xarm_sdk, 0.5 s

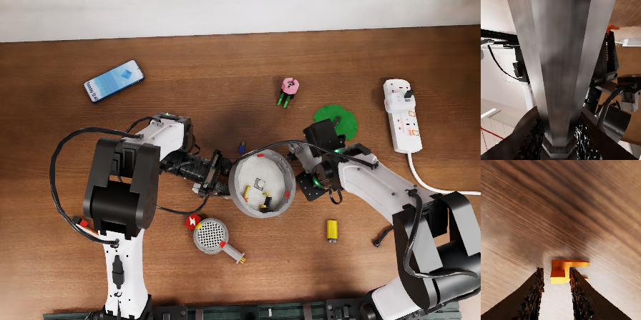R 299 -147 18, 14 9 -99, 50 -87 -1, 24. L 272 15 105, -37 -92 -16, 93 -37 0, 30. Camera 33 24 906, 35 0 -94, -4 -100 -1
right.set_servo_cartesian([298.8, -147.4, 18.1, -179.4, -9.9, 29.7])
right.set_gripper_position(218)
left.set_servo_cartesian([272.3, 14.8, 104.7, 179.5, 80.9, 67.7])
left.set_gripper_position(271)

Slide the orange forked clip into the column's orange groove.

right.set_servo_cartesian([294.0, -151.2, 52.7, -179.5, -10.2, 30.1])
right.set_gripper_position(223)
left.set_gripper_position(141)
